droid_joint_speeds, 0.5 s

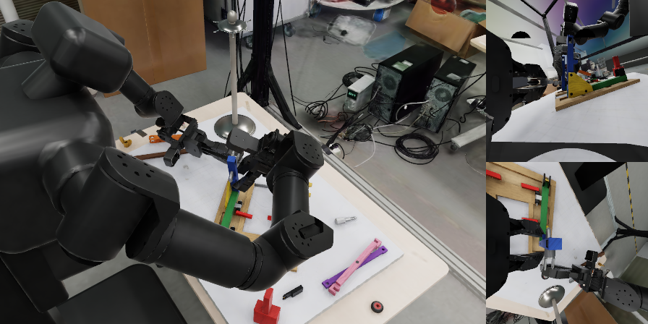R joints -50 -25 67 -79 8 -6 71, 413 71 95, -18 52 -84, 69 67 27, 42. L joints -66 54 -120 -75 -42 -4 54, 462 153 83, 50 -87 -6, 20 18 -96, 21. Camera -52 -630 977, 40 59 -70, 83 -56 0

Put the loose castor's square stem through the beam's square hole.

[0.00, 0.00, 0.00, 0.00, 0.00, 0.00, 0.00, 0.64, 0.04, -0.02, 0.00, -0.03, 0.00, 0.07, -0.01, 1.00]
